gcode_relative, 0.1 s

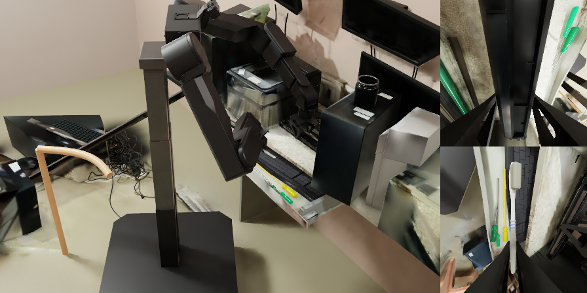R 402 -40 57, 45 22 -86, 71 49 50, 10. L 573 53 63, -4 3 -100, -86 -51 2, 56. Base. Camera 173 -1616 1154, 3 82 -56, 100 -4 0

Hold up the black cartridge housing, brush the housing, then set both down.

T1 G91 G1 X-3.3 Y3.0 Z-7.2 A-0.8 B2.6 C-0.3 S0.0
T2 G91 G1 X3.8 Y0.8 Z-1.1 A0.0 B0.0 C0.0 S14.7
